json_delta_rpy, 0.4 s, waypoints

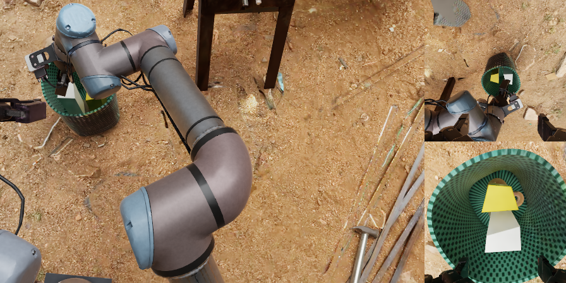R 594 388 273, -1 35 -94, -100 0 1, 87. L 371 329 653, 47 2 -88, -4 100 0, 88. Camera 152 16 1307, 28 -5 -96, 9 -99 8

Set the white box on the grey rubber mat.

{"right": {"position": {"x": -2.5, "y": 6.8, "z": -6.8}, "rotation": {"roll": -0.3, "pitch": -0.1, "yaw": 0.6}}}
